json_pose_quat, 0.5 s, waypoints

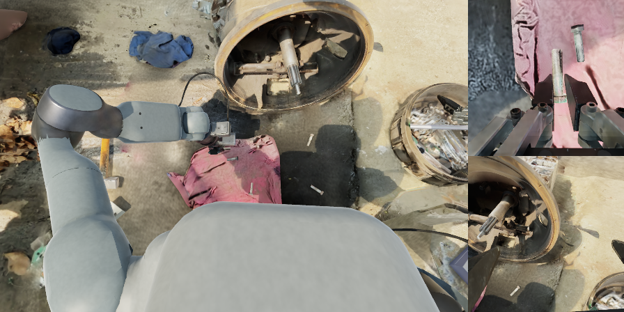R 426 -452 537, 76 32 -57, 39 -92 1, 101. L 383 89 51, 1 -26 -97, -100 -6 0, 12. Camera 95 33 1187, 22 1 -97, 5 -100 0
{"right": {"position": [0.426, -0.452, 0.537], "rotation": [0.088, -0.867, -0.181, -0.456], "gripper": 0.101}, "left": {"position": [0.383, 0.089, 0.051], "rotation": [0.090, 0.721, -0.680, 0.095], "gripper": 0.012}}

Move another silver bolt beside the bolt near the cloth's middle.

{"left": {"position": [0.384, 0.090, 0.030], "gripper": 0.000}}
